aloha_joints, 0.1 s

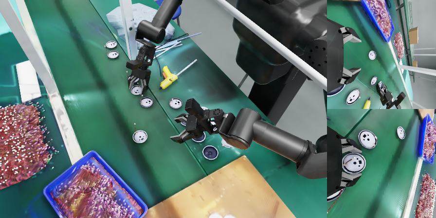R joints 1 -64 32 -100 -50 27 4, 380 -341 1, 49 29 -82, 50 -86 0, 66. L joints -11 43 -50 -126 44 37 23, 366 17 114, 62 -53 -58, -65 -76 0, 81. Camera 644 456 963, -27 -52 -81, -88 48 -1
[-0.188, 0.758, -0.871, -2.197, 0.768, 0.641, 0.403, 0.76, 0.018, -1.119, 0.563, -1.747, -0.878, 0.463, 0.073, 0.62]

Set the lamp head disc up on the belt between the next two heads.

[-0.188, 0.758, -0.871, -2.197, 0.768, 0.641, 0.403, 0.77, 0.014, -1.115, 0.563, -1.744, -0.875, 0.458, 0.073, 0.53]
